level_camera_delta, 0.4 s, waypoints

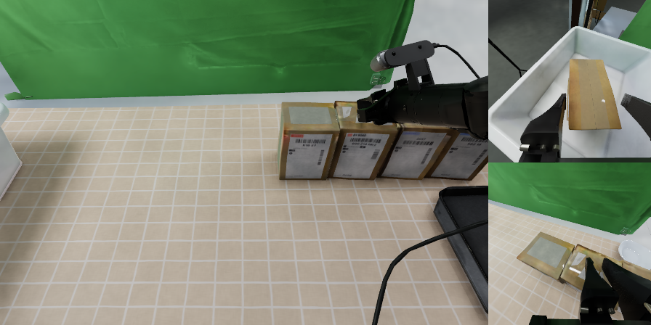R 221 345 448, -30 56 77, 93 -1 37, 22. L -665 292 153, -38 66 65, 86 0 51, 97. Camera 519, -2 75 67, 100 2 0

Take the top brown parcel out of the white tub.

R501500500501501500499 L488525519485500491501
